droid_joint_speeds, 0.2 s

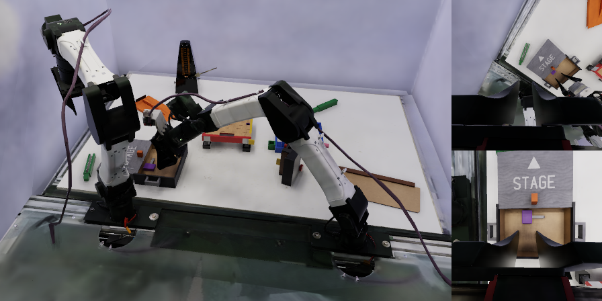R joints 65 132 100 -11 -20 -14, 201 248 43, -2 77 -64, 100 -2 -5, 39. L joints 43 69 83 -79 3 6, 161 448 246, 34 25 -91, 59 -81 0, 29. Camera -714 -79 863, 77 11 -63, 14 -99 0

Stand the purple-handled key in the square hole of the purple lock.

[0.00, 0.00, 0.00, 0.00, 0.00, 0.00, 0.56, 0.00, 0.00, 0.00, 0.00, 0.00, 0.00, 0.68]
